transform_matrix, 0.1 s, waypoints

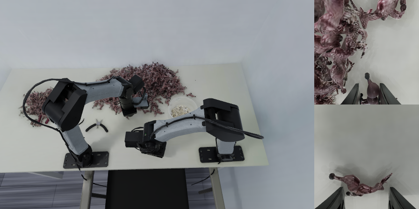R 24 -1 15, 0 -1 -100, -28 -96 1, 47. L 228 116 13, 0 1 -100, -96 -27 0, 21. Camera -179 -17 837, 48 -1 -88, -4 -100 -1
right matrix: 0.960 -0.281 0.002 0.024 -0.281 -0.960 -0.010 -0.001 0.004 0.009 -1.000 0.015; gripper: 0.047
left matrix: 0.267 -0.964 -0.003 0.228 -0.964 -0.267 0.012 0.116 -0.012 0.000 -1.000 0.013; gripper: 0.021

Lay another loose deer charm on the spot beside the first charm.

right matrix: 0.961 -0.278 -0.003 0.023 -0.278 -0.961 -0.003 -0.001 -0.002 0.004 -1.000 0.015; gripper: 0.046
left matrix: 0.281 -0.960 -0.009 0.226 -0.960 -0.281 0.013 0.116 -0.015 0.005 -1.000 0.011; gripper: 0.014
